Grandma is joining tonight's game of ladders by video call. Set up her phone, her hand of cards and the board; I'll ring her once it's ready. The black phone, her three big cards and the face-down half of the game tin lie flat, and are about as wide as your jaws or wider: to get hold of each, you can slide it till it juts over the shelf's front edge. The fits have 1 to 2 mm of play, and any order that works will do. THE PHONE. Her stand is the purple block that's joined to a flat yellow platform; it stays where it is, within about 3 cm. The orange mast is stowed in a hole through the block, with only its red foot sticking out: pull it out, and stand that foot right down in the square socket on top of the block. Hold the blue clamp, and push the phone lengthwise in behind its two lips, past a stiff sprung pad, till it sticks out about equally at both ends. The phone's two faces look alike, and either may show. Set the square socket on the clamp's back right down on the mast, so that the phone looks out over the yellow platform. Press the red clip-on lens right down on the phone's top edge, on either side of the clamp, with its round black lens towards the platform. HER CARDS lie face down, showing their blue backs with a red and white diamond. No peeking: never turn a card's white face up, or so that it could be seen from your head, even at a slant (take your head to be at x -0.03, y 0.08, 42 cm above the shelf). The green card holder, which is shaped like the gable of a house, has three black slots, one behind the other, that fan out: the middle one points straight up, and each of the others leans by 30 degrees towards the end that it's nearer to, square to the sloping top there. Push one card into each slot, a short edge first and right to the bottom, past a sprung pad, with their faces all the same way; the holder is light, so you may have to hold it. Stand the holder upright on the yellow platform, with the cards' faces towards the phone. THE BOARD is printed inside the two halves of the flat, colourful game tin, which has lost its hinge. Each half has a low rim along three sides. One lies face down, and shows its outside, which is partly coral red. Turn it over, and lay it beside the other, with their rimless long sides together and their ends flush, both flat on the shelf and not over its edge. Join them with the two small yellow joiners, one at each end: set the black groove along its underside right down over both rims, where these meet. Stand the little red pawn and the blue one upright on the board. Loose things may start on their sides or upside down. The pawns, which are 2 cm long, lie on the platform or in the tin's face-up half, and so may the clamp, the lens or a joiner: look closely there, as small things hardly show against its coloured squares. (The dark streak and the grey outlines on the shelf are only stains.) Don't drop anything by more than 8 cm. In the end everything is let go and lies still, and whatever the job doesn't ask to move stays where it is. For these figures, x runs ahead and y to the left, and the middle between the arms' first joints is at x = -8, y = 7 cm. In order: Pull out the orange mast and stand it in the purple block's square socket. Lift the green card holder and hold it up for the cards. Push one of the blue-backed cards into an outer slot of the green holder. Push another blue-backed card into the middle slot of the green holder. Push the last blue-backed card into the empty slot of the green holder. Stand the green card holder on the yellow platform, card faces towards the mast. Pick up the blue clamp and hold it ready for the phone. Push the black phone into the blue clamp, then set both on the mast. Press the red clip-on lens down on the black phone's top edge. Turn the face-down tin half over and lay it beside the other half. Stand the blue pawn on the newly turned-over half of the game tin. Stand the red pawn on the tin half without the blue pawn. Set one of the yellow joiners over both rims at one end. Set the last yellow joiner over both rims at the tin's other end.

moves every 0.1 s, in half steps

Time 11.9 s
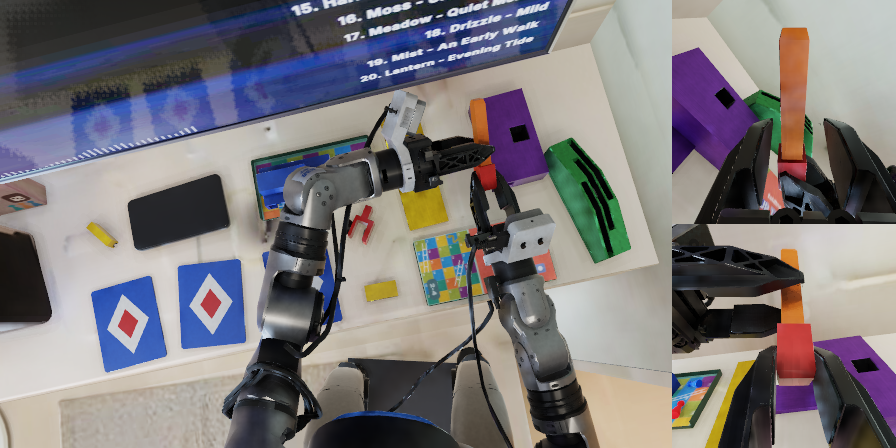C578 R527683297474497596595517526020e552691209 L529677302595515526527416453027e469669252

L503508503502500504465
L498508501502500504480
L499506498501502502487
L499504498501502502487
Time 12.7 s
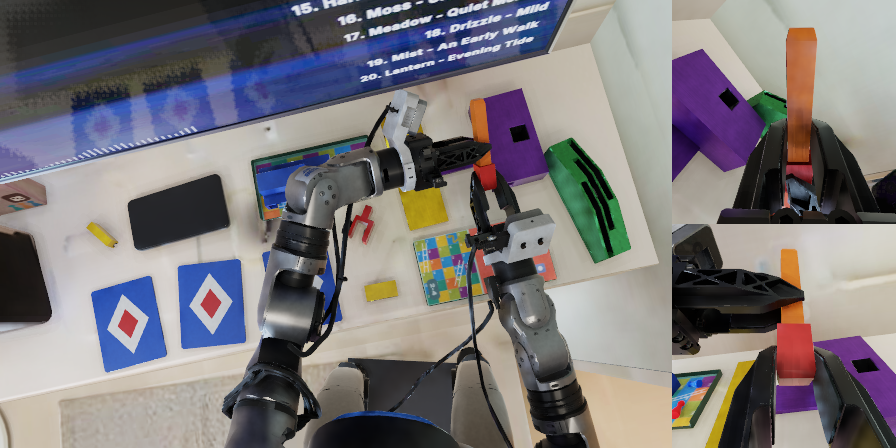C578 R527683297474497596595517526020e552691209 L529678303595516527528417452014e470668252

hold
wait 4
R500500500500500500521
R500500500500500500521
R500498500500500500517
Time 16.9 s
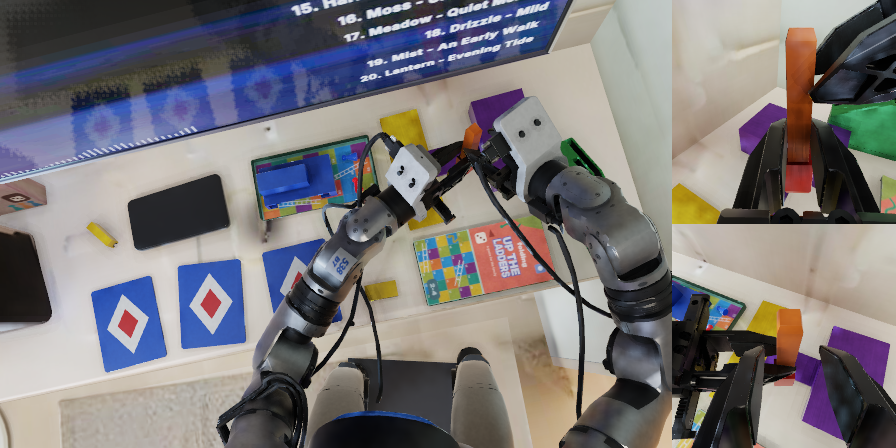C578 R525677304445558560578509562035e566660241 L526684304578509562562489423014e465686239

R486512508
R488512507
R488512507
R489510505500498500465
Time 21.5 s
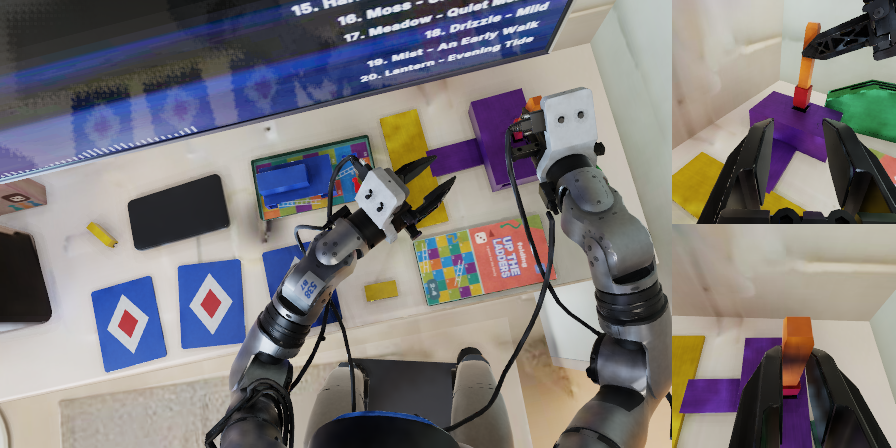C578 R542680315479549584597500524014e563668238 L516683297578509562563489423033e456689233

R497500499
R497504499
R499506498
R500512500
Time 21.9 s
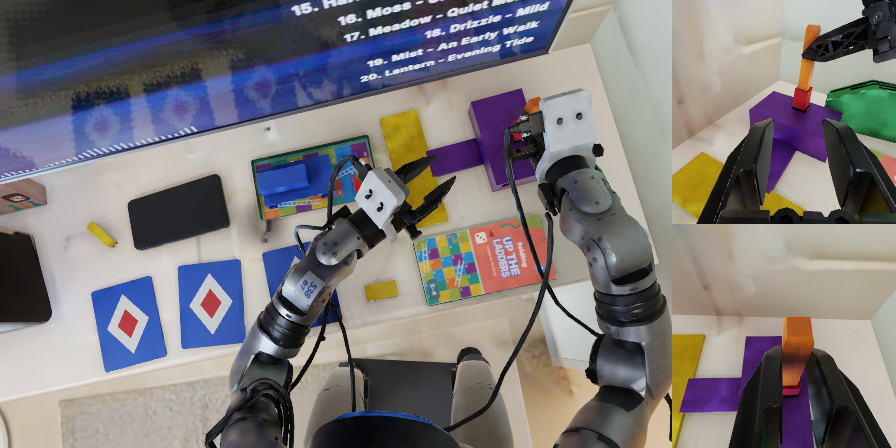C578 R542681315479549584597500524014e563668238 L516683297578509562563489423033e456689233

R500514500
R498514501
R497518499
R497518499
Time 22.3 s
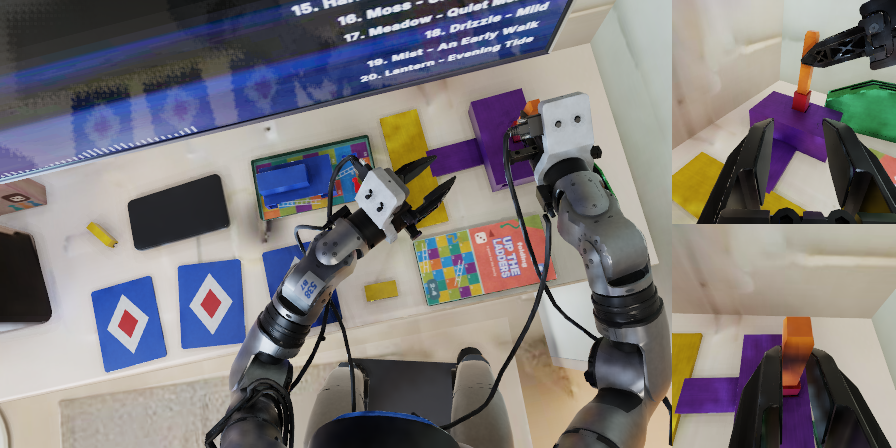C578 R542683315479549585597500524014e563669237 L516683297578509562563489423033e456689233

R500520500
R500520500
R500520500
R500518500
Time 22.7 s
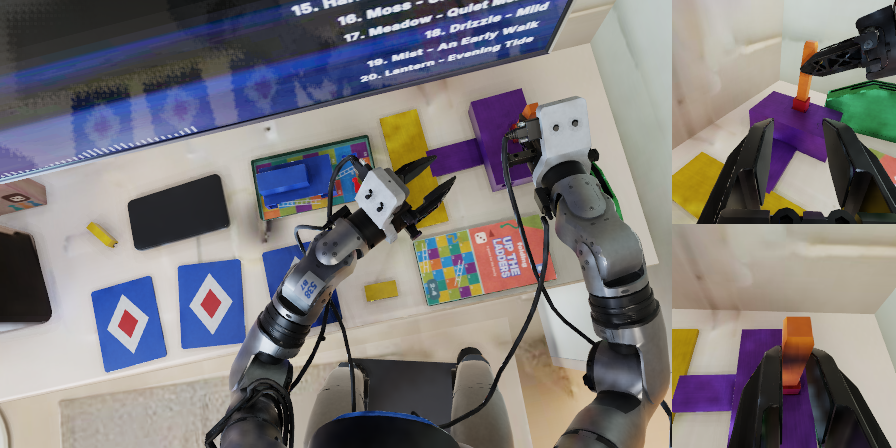C578 R542685315479549585597500524014e563671236 L516683297578509562563489423033e456689233

R500518500
R500520500
R500520500
R500520500
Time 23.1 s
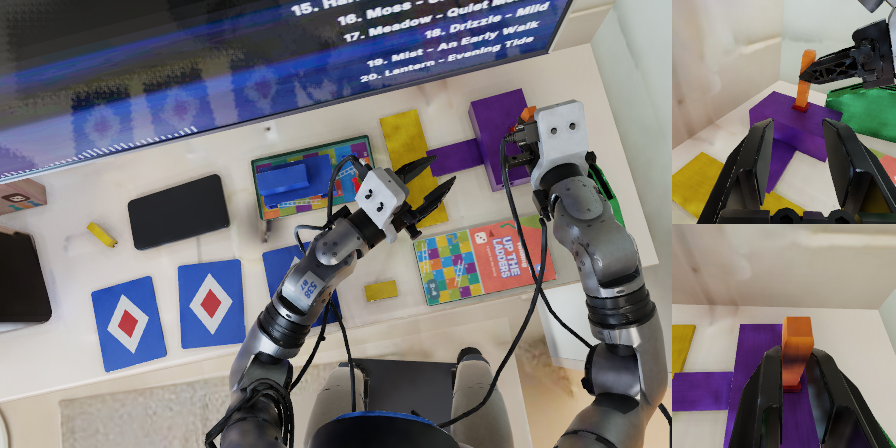C578 R542688315479549585597500524014e563672236 L516683297578509562563489423033e456689233

R500520500
R500518500
R500512500
R499512498
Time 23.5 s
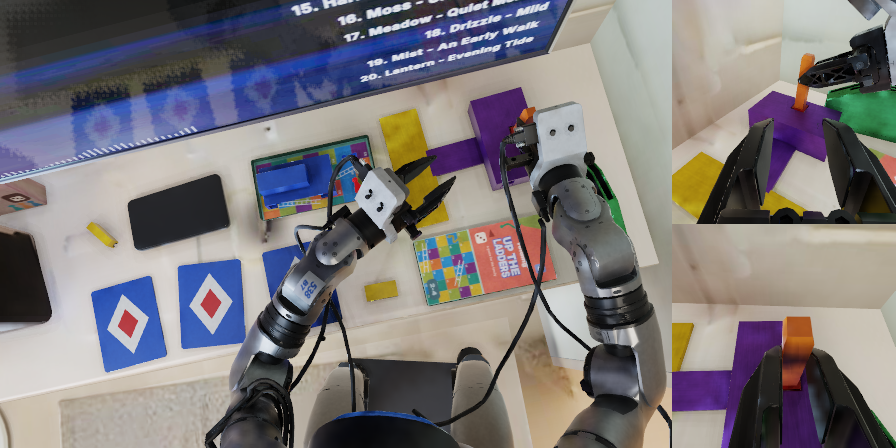C578 R542689315479548585597500524014e563672235 L516683297578509562563489423033e456689233

R498512496
R500500500500500500490
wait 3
R500502500500500500521
R499500498499500498521
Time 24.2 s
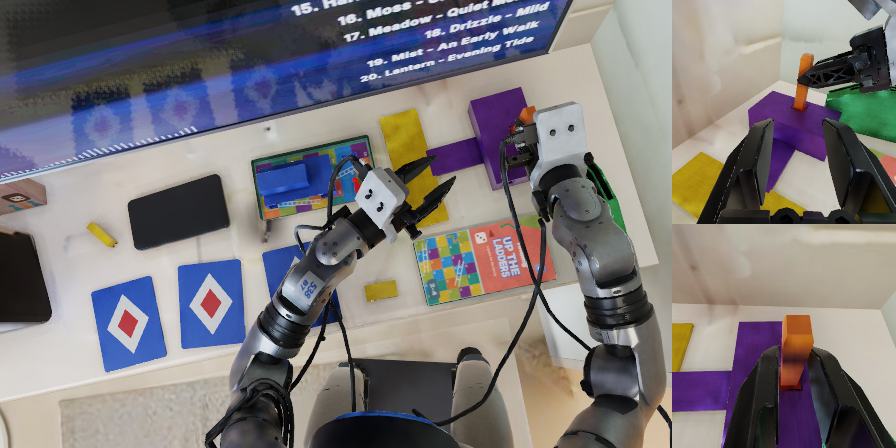C578 R542689315479548585597500524024e563672235 L516683297578509562563489423033e456689233

R499500498499500498516
hold
R503494488
R505488476
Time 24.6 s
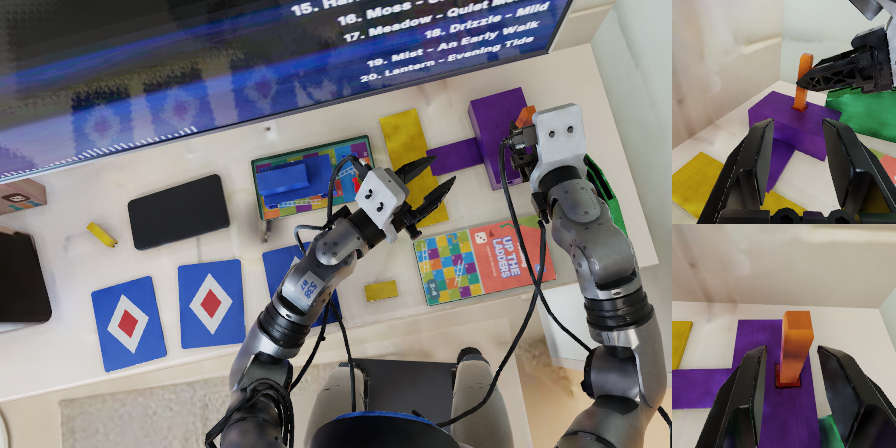C578 R542689314479548585597499524033e564672234 L516683297578509562563489423033e456689233

R513472453
R517458437
R533446434481492495521
R548438439463486490521
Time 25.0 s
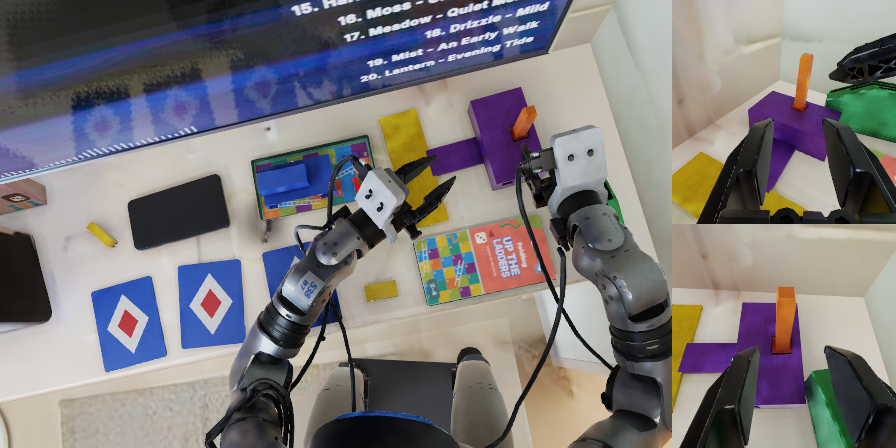C578 R547682305480553582597497526047e569669230 L516683297578509562563489423033e456689233

R566462440445484484512
R566496435438484487500
R570534434435486484500
R572558435434486482500
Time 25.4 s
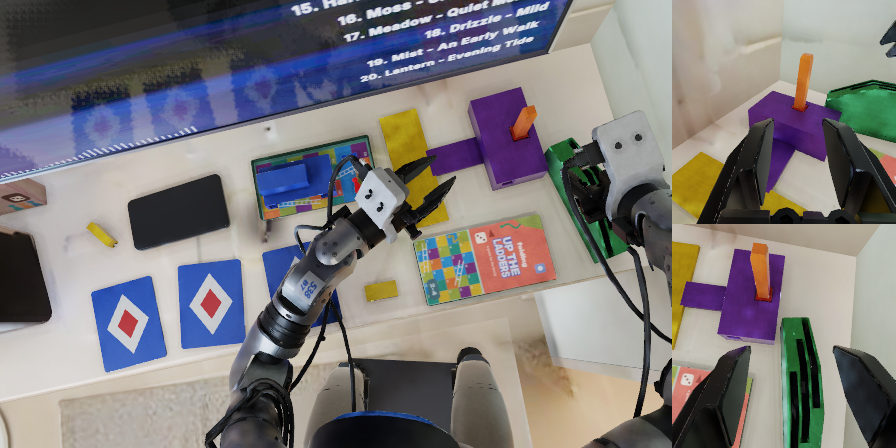C578 R557678295478578558592498538053e575652232 L516683297578509562563489423033e456689233

R553552456455494486500
R534532477477500492500
R514514492493502499500
R512504497
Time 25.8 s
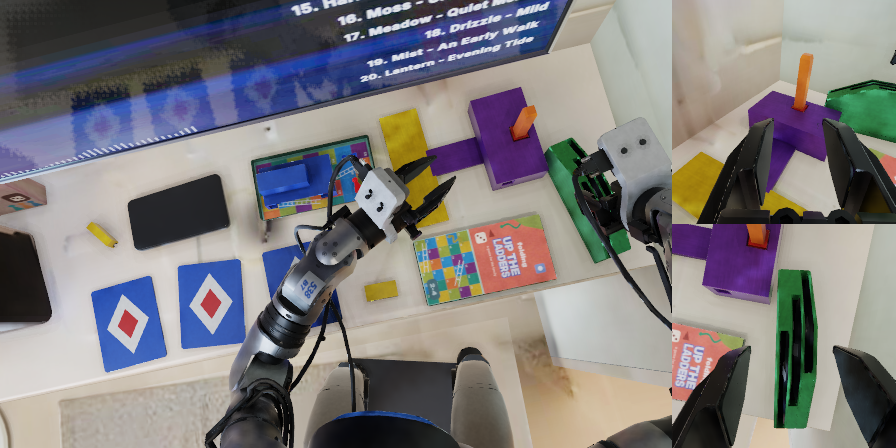C578 R561683291479586546591499542053e575647232 L516683297578509562563489423033e456689233

R513500499
R511498500
R507496501
R505496502
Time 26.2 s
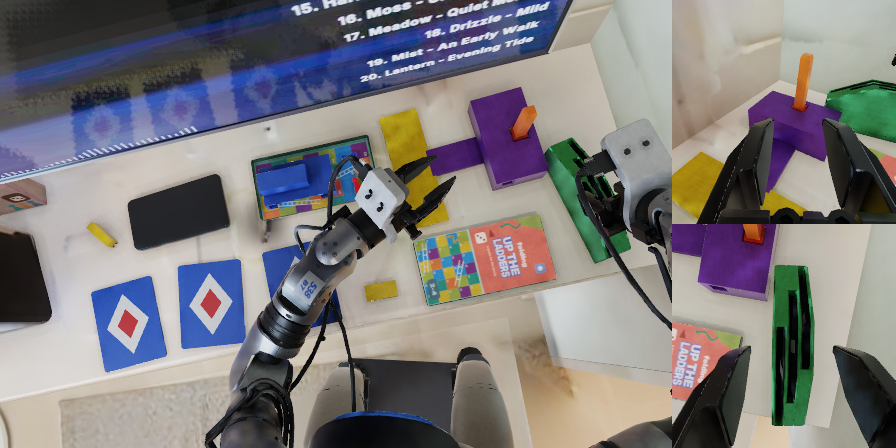C578 R562684290480587546591500541053e575647232 L516683297578509562563489423033e456689233

R503496501
hold
hold
hold
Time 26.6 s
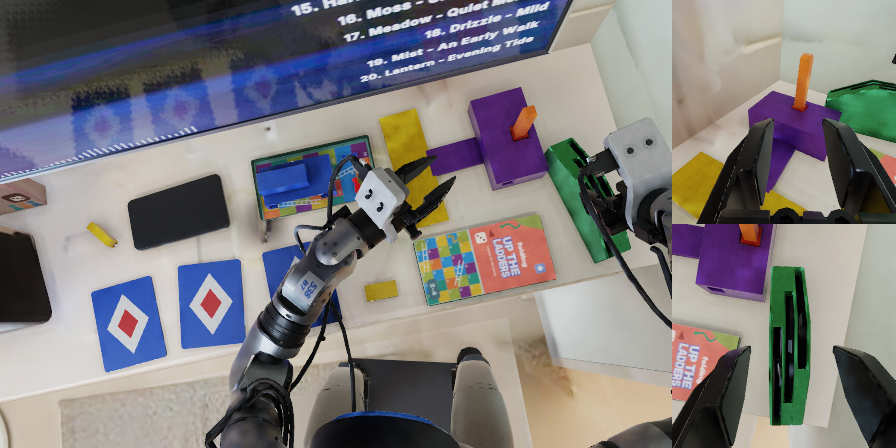C578 R563683291480586546592499540053e575647232 L516683297578509562563489423033e456689233

hold
R496520510
R491540521498502501500
R488554529
R492556523
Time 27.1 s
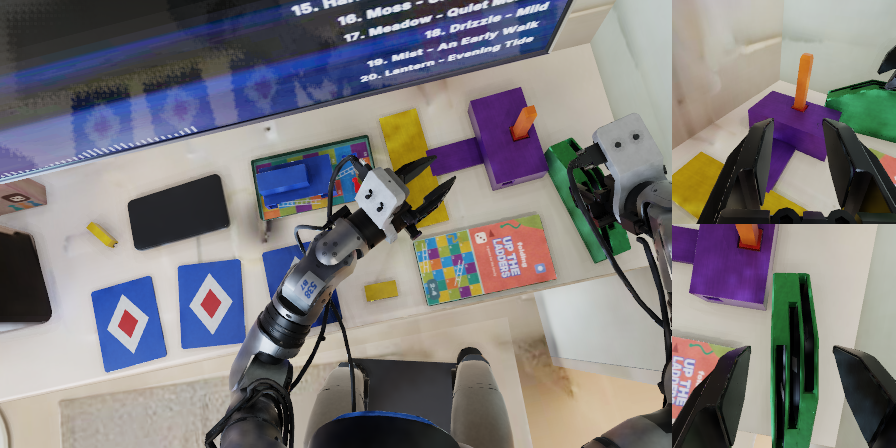C578 R561688294480586546592501540053e574650234 L516683297578509562563489423033e456689233

R496544517
R497536514
R495530513
R496528510
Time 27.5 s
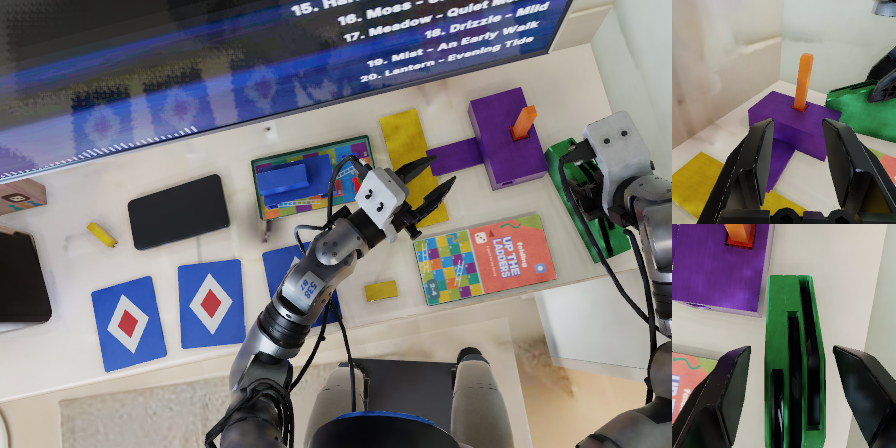C578 R560694297480587546592500539053e572653236 L516683297578509562563489423033e456689233

R495524509
R495520509
R494520507
R493518505
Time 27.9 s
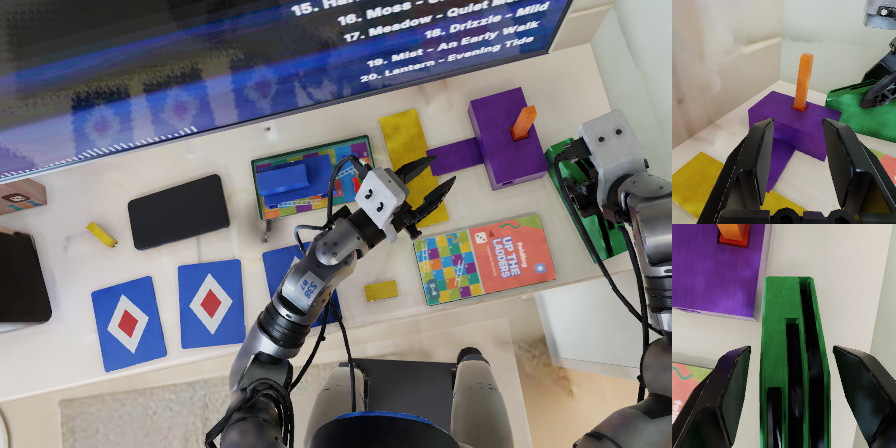C578 R560697298481587546592500539053e571654237 L516683297578509562563489423033e456689233

R494518507
R493514505498500501460
R496510502498500501460
R496504500500498500460
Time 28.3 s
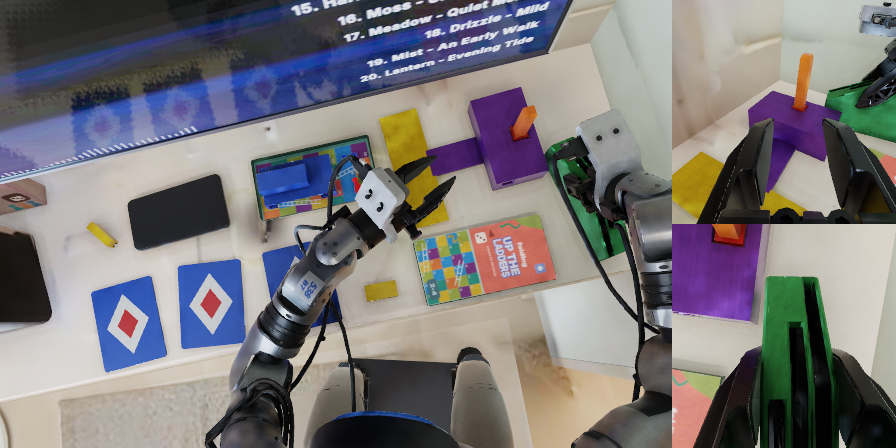C578 R560698299481587546593501538034e570655238 L516683297578509562563489423033e456689233

R494504500500498500467
R494504500500498500466
R496504500500498500466
R494502500
R496502500
R496502500
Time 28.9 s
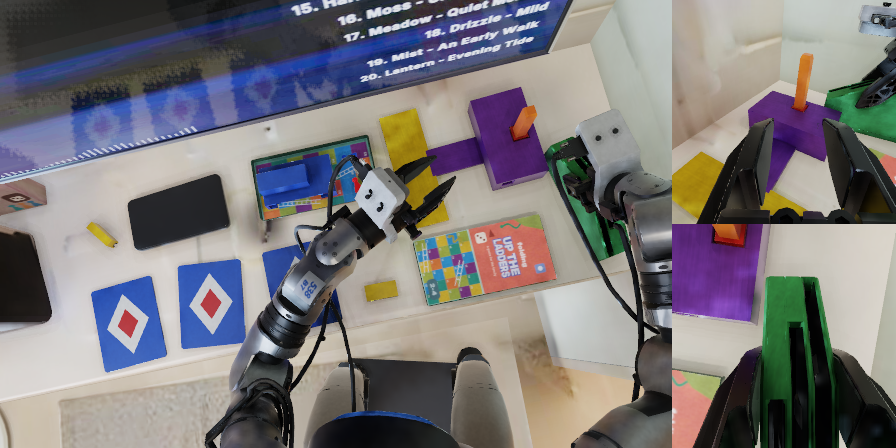C578 R560698299481587546592500538034e570655238 L516683297578509562563489423033e456689233

R496502500
R496502500
R497502499
R497502499
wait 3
R497472499 L479502476502522504521
R497442499 L456506453504546505521
R479410487497486499490 L441506438507564506511
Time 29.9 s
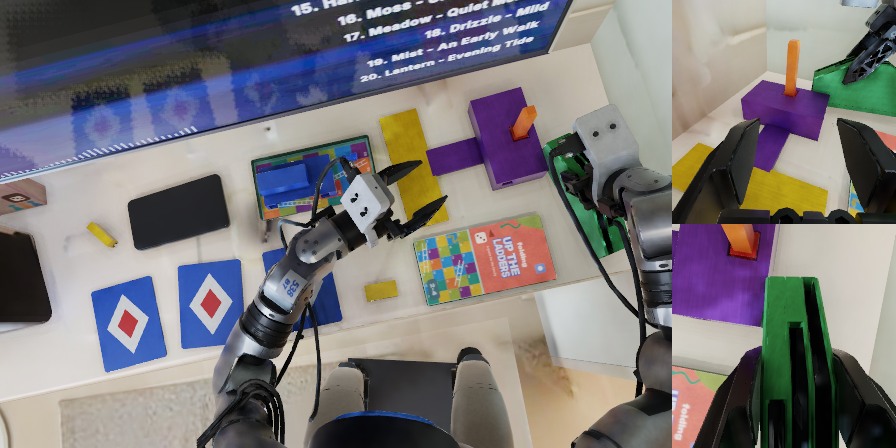C578 R558693299480587546592500540034e570652239 L512685293587512548549492413053e450687232

R465394474499476498490 L443498433507568501500
R438406457497460497490 L441500432506568504500
R423418450495454498490 L439498432506568504500
R413446439493446494490 L436498436506566504500
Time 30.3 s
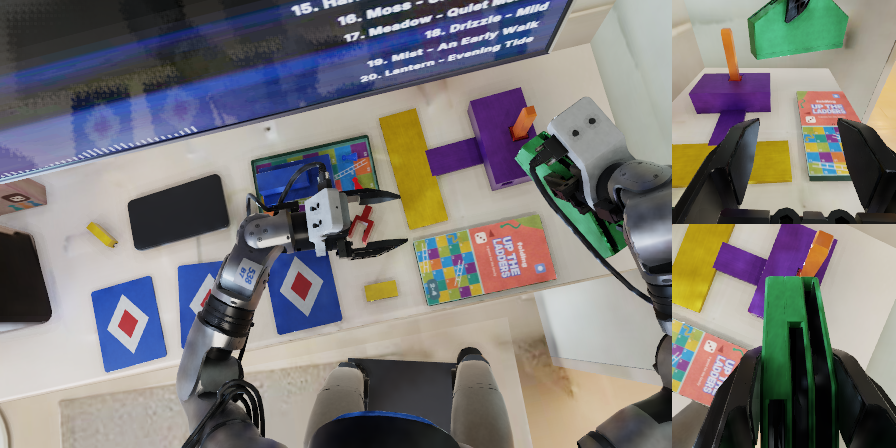C578 R547676293470587540579499562034e570643239 L502686280599514509510496401053e442682233

R404468432492440492490 L434502437506566504500
R394484430493434494490 L456502458505542502500
R392484430493432494490e482468514 L475500482503520501500
R395508436494434496490e477482518 L490498498
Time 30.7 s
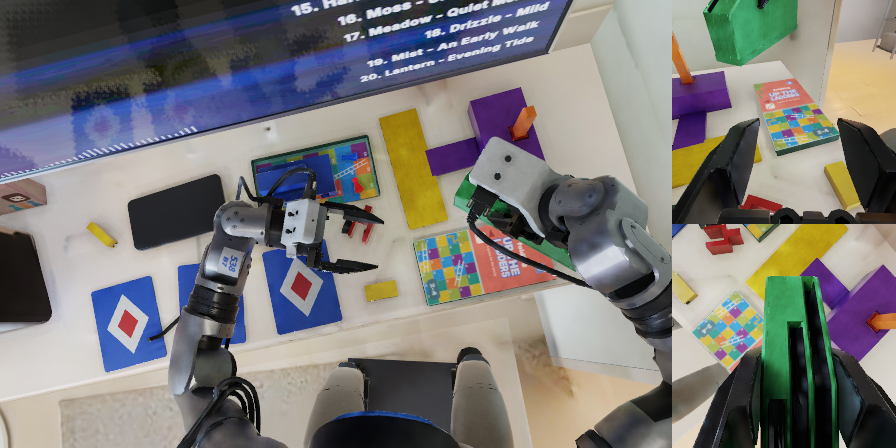C578 R527673282461589523547498588034e568639241 L496686273598515486486497401053e441679234

R405528440494440496490 L494498502
R416566446494448496490 L495496504
R427582455498454496490 L495496504
R457558475499474498490 L497496503e490488502
